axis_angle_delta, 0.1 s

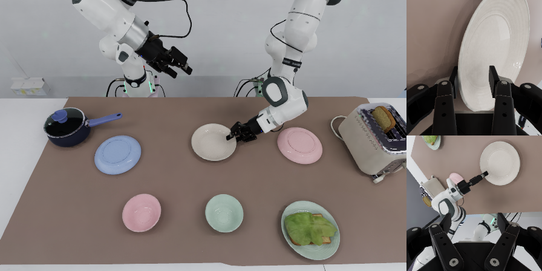R 438 -97 380, -3 67 -74, -48 -66 -57, 78. L 456 99 33, 5 -72 -69, 4 -69 72, 40. Camera 1054 -38 886, -59 1 -81, 1 100 1

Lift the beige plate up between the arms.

right gripper: 7.8
left position: 0.1 -0.3 -0.2; rotation: 0.62 0.29 0.73 0.7; gripper: 4.0
